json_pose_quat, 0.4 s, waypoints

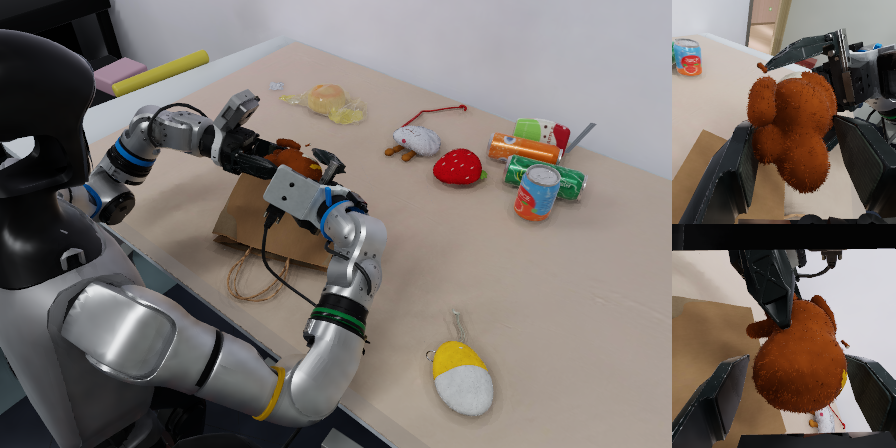R 330 -30 173, 36 93 -12, 60 -12 79, 71. L 317 -5 182, 37 -92 -10, -89 -38 27, 48. Camera -70 -476 640, 53 50 -69, 69 -72 0
{"right": {"position": [0.330, -0.030, 0.173], "rotation": [0.091, -0.363, -0.655, -0.656], "gripper": 0.071}, "left": {"position": [0.317, -0.005, 0.182], "rotation": [0.449, 0.663, -0.329, 0.500], "gripper": 0.048}}

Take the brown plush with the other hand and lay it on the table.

{"right": {"position": [0.325, -0.041, 0.173], "rotation": [0.090, -0.363, -0.655, -0.656], "gripper": 0.081}, "left": {"position": [0.318, -0.004, 0.182], "rotation": [0.447, 0.665, -0.327, 0.501], "gripper": 0.006}}
